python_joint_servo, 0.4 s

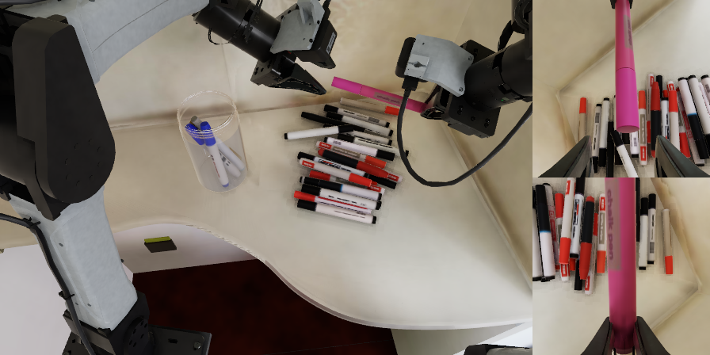R joints 3 83 74 -55 -19 -74, 340 -157 206, 41 35 -85, 91 -21 35, 14. L joints -15 107 96 -56 48 89, 373 -1 225, 5 -79 -61, -90 23 -37, 40. Camera -57 -6 600, 54 13 -83, 15 -99 -6
right.servo_j([0.054, 1.446, 1.293, -0.953, -0.331, -1.287])
right.gripper.move(0.014)
left.servo_j([-0.269, 1.865, 1.672, -0.979, 0.841, 1.545])
left.gripper.move(0.040)

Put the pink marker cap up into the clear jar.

right.servo_j([0.075, 1.427, 1.287, -0.939, -0.334, -1.250])
right.gripper.move(0.000)
left.servo_j([-0.302, 1.848, 1.656, -0.951, 0.859, 1.480])
left.gripper.move(0.041)
